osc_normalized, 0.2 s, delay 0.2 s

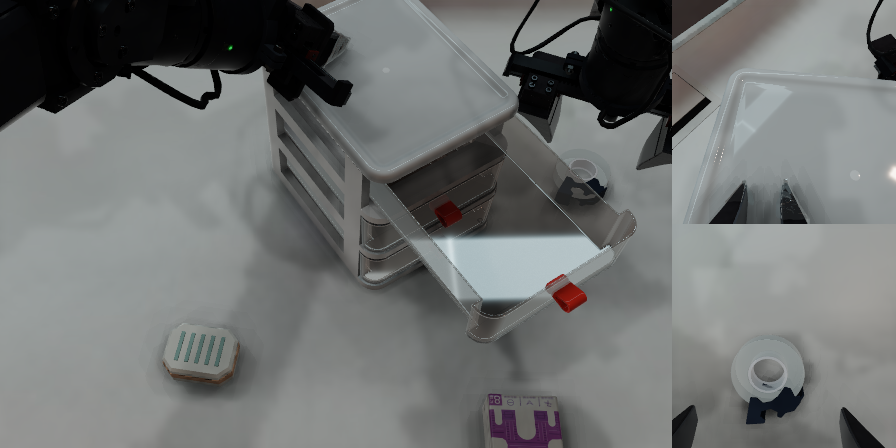R 505 -238 61, 15 -9 -98, -41 -91 2, 75. L 528 -9 168, 52 -63 -58, -77 -64 0, 13. Camera 71 -3 601, 55 -2 -83, -3 -100 0

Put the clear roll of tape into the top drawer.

[0.005, -0.002, -0.065, 0.000, -0.004, -0.001, -0.63, 0.000, 0.000, 0.000, -0.005, -0.006, 0.000, 0.71]
